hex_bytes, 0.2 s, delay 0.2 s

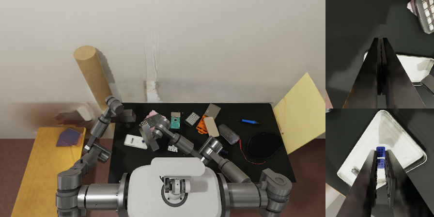R -113 1268 527, -30 92 24, 45 36 -82, 7. L -225 1228 626, 18 98 0, 98 -18 -2, 0. Camera 1316, 1 85 53, 100 -1 0

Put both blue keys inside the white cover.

80681B84D800800800F40800800800800800800FFF
